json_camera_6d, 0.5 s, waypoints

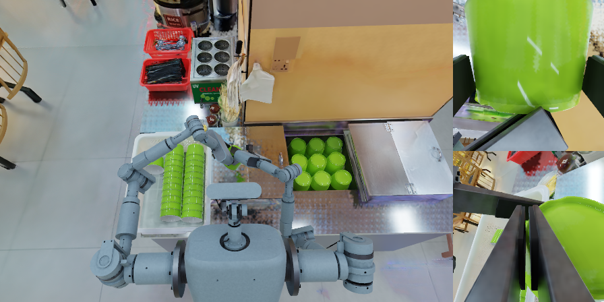R 34 -5 1267, -61 -33 72, 72 14 68, 2. L 22 18 1290, 41 25 88, -43 -80 42, 88. Camera 1427, -2 -48 -88
{"right": {"position": [0.034, -0.005, 1.267], "rotation": [0.321, -0.935, -0.154, 0.724, 0.137, 0.676], "gripper": 0.002}, "left": {"position": [0.022, 0.018, 1.290], "rotation": [-0.807, 0.548, 0.220, -0.427, -0.799, 0.424], "gripper": 0.088}}

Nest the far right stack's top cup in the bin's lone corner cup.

{"right": {"position": [0.033, -0.006, 1.265], "rotation": [0.321, -0.934, -0.155, 0.723, 0.136, 0.677], "gripper": 0.036}, "left": {"position": [0.022, 0.019, 1.291], "rotation": [-0.807, 0.548, 0.219, -0.427, -0.799, 0.424], "gripper": 0.060}}
